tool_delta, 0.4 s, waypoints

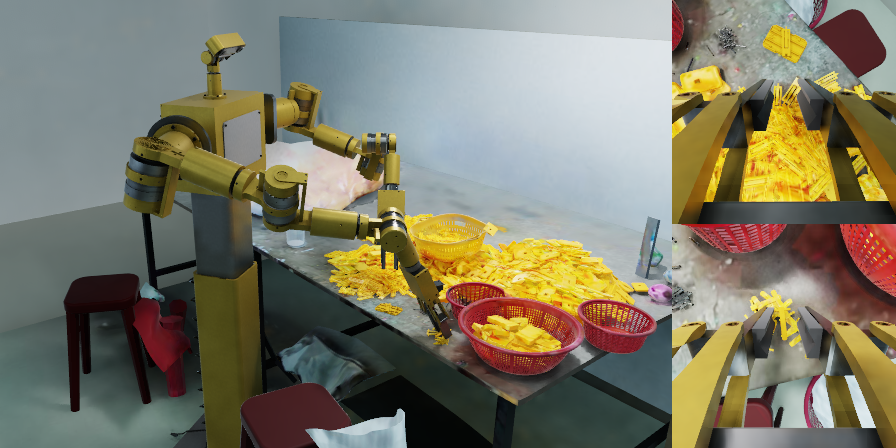R 283 851 1514, 41 89 19, 41 1 -91, 25. L 161 778 1776, -3 89 -45, -100 0 7, 25. Camera 873, 0 34 94, 100 0 0

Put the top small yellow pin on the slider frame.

R500500500500500500499 L496500495500499500501
